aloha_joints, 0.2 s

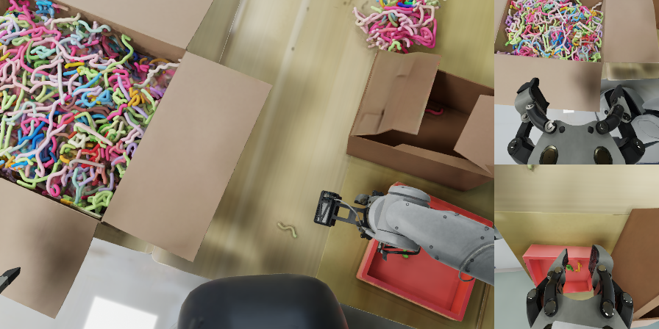R joints 13 -24 -34 -121 -29 -9 57, 331 -253 99, 16 7 -98, 95 -29 13, 39. L joints 122 -65 -164 -129 -3 -40 -82, 247 455 331, 75 -29 -60, -35 -94 2, 121. Camera 186 4 1259, 22 -1 -98, -2 -100 0
[2.125, -1.134, -2.869, -2.244, -0.050, -0.690, -1.426, 1.00, 0.231, -0.415, -0.590, -2.108, -0.508, -0.164, 0.988, 0.33]

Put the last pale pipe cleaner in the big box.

[2.125, -1.134, -2.869, -2.244, -0.050, -0.690, -1.426, 1.00, 0.041, -0.597, -0.448, -2.066, -0.442, 0.044, 0.991, 0.33]
